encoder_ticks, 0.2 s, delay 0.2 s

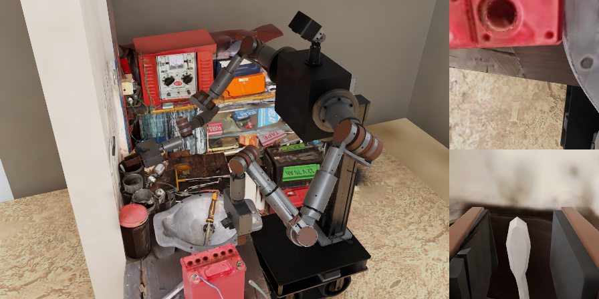R joints -56 80 55 -80 -35 51 63, 719 -179 197, 98 -1 -22, -1 -100 0, 23. L joints -126 -58 110 -116 -55 131 -55, 454 452 259, 0 1 -100, 0 -100 -1, 72. Camera 871 1475 1358, -28 -78 -56, -94 34 0
1408,2956,2673,1136,1653,2634,2767,23,620,1383,3299,724,1428,3538,1428,72

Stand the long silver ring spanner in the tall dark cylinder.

1416,2933,2673,1028,1745,2729,2682,23,620,1383,3299,724,1428,3538,1428,72
